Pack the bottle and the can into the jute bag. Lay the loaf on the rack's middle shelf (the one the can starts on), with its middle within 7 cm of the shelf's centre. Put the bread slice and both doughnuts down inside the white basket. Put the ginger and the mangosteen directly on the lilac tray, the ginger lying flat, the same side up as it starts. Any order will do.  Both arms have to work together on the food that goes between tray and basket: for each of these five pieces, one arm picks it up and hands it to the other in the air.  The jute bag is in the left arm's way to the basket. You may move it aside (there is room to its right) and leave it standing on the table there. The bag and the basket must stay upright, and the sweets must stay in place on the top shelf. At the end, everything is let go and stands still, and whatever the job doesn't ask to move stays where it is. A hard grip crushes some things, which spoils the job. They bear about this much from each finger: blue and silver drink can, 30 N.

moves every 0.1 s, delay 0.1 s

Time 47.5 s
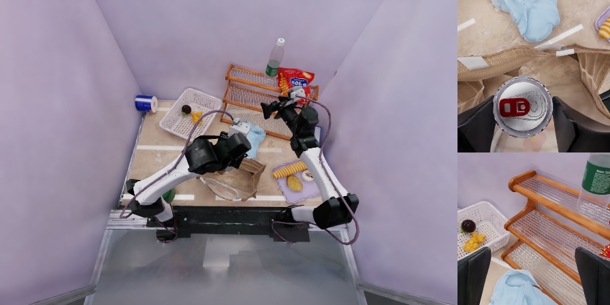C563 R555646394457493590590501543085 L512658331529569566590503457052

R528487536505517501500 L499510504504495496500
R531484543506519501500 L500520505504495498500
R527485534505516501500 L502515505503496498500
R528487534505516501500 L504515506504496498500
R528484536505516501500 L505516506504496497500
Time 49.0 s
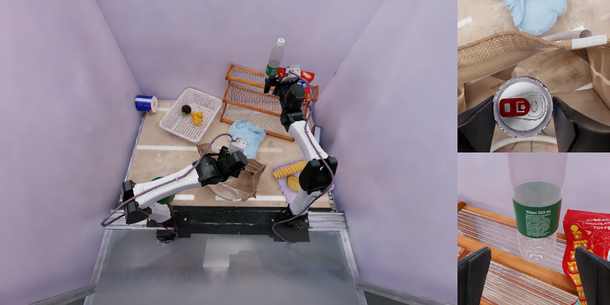C563 R565646428486489598599500514085 L514684332529568568591502458052

R512495506500503500500 L499504503503496499500
R512494504500503500500 L498505503503497499500
R513493503500503500500 L498506503503496499500
R513493503500503500500 L497504503502496500500
R513493502500503500500 L498500503502496500500
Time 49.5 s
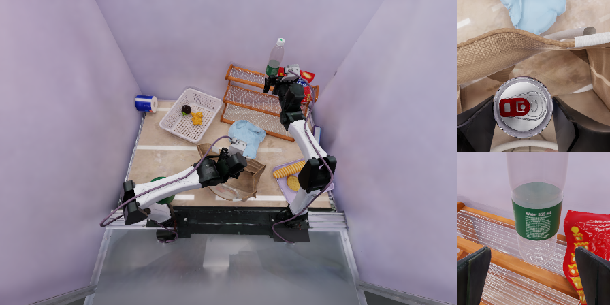C563 R564647429486489598599500514085 L515687332530567568591501458052

R513493502500503500500 L497498503502496500500
R513493502500503500500 L497498503502496500500
R513493502500503500500 L497498503502496500500
R513494503500503500500 L497498503502496500500
R512493502500503500500 L497498503502496500500
R511494502 L497499502502497500500
R508497502 L497499502502497500500
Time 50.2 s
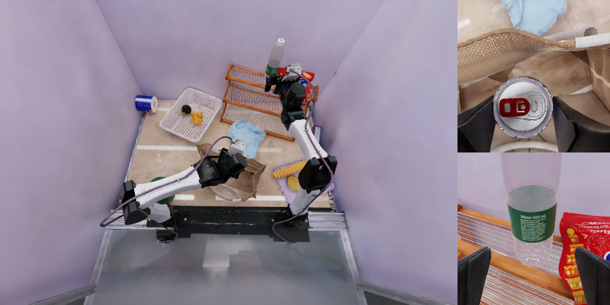C563 R566646429487488598599500513085 L515688332530566569591501459052

R507497502 L498499502
R507497502 L498500501
R507497502 L498500501
R507497502 L498500500
R507497502 L498500500
R507497502 L498500500
R506497502 L498500500
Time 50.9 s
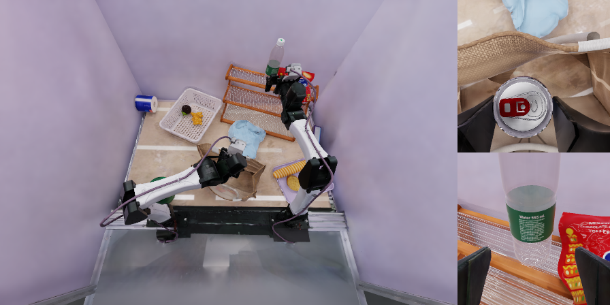C563 R566645429488489599599500513085 L515687333529565570592501460052

R504498501 L498500500
L498500500
hold
hold
hold
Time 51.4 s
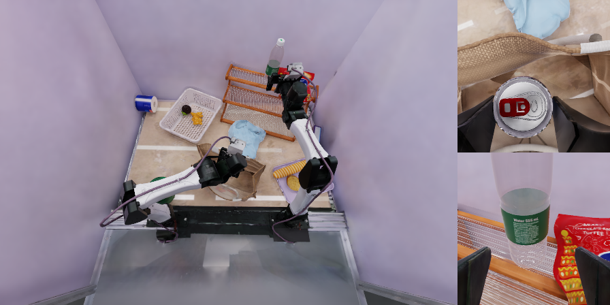C563 R568645430489489599599501511085 L514687333529565570592501461052

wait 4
R498499503 L499505499
R497498506 L499508499
R494496512 L500517500
R491495517 L502521501
R489496522 L504526502
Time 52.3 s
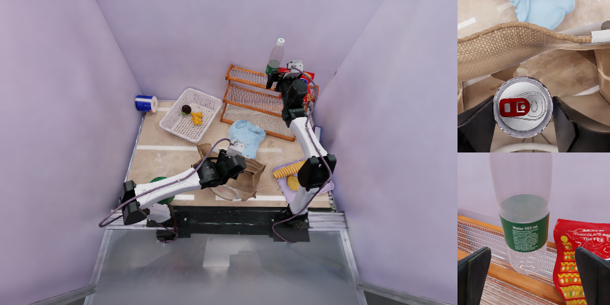C563 R568643432489488599599500511085 L513691332527566570592503461052

R489499525 L506526503
R490504526 L507524504502500496500
R490507524 L508521504502500496500
R491508517497499499500 L509512505502500496500
R492507514497499499500 L509508505502500496500
